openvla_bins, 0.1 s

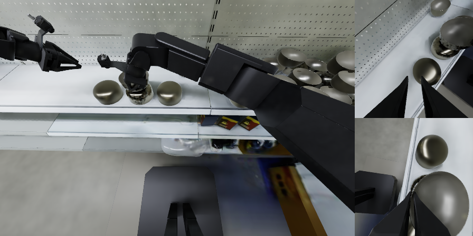R -186 -123 426, -51 40 76, -12 -91 40, 6. L -397 -213 411, 44 -8 89, 64 73 -25, 27. Base. Camera 428, 0 -49 -87

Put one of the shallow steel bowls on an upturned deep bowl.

128 127 128 131 129 126 0 128 128 128 128 128 128 70 128 128 128
